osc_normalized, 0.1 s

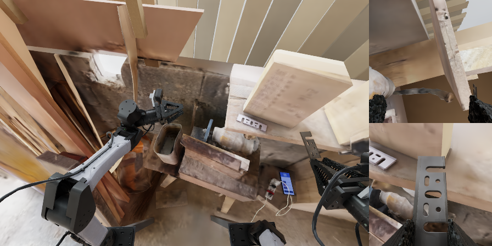R 192 -340 435, 90 2 -44, 4 -100 4, 28. L 441 1 315, 22 -97 6, -28 0 96, 67. Camera 110 -3 785, 50 -2 -87, -2 -100 1

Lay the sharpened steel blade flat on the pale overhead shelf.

[0.017, -0.054, 0.002, 0.023, 0.042, -0.098, 1.00, 0.023, 0.042, 0.005, 0.037, -0.008, 0.045, -0.45]
